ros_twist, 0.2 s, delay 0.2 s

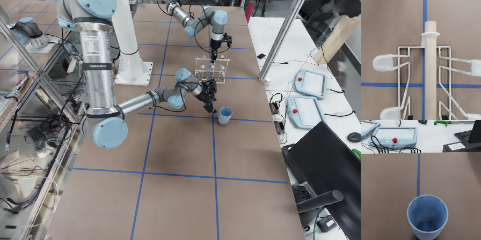R 590 -427 153, 67 -2 -74, -2 -100 1, 88. L 589 -9 167, -1 0 -100, 1 -100 0, 38. Camera 416 -1134 1018, -3 57 -82, 100 6 0

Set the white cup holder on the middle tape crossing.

right_twist: {linear: {x: 0.000, y: 0.000, z: 0.000}, angular: {x: 0.00, y: 0.00, z: 0.00}}
right_gripper: {position: 0.088}
left_twist: {linear: {x: -0.002, y: 0.000, z: 0.070}, angular: {x: 0.01, y: 0.01, z: 0.00}}
left_gripper: {position: 0.039}
